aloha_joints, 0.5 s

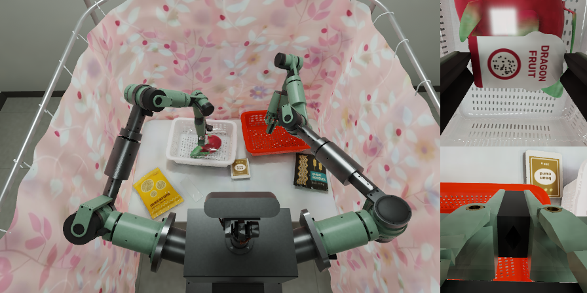R joints -6 107 -29 33 -33 -121 5, 530 -177 220, -41 26 -88, -2 96 29, 0. L joints -32 93 -128 75 29 49 37, 548 150 119, 0 0 -100, -100 4 0, 63. Camera -183 29 1303, 50 2 -87, 0 -100 -3
[-0.551, 1.621, -2.237, 1.315, 0.513, 0.850, 0.638, 0.84, -0.113, 1.863, -0.497, 0.569, -0.584, -2.107, 0.094, 0.00]

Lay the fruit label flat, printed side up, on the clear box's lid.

[-0.548, 1.626, -2.234, 1.311, 0.512, 0.847, 0.636, 1.00, -0.113, 1.863, -0.497, 0.569, -0.584, -2.107, 0.094, 0.00]
